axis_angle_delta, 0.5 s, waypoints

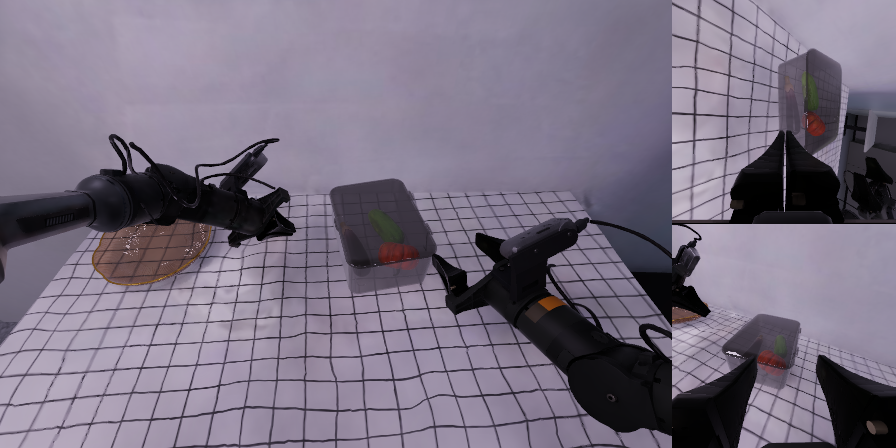R 294 -163 182, 90 34 -27, 39 -91 15, 71. L 388 116 139, 36 -60 -72, 12 -73 67, 0. Camera 7 17 549, 69 2 -72, 0 -100 -2

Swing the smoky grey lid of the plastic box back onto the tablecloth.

right position: 0.9 1.0 0.0; rotation: -0.53 -0.82 0.20 2.2; gripper: 7.0
left position: 1.5 -1.7 -1.3; rotation: -0.83 0.54 -0.16 4.6
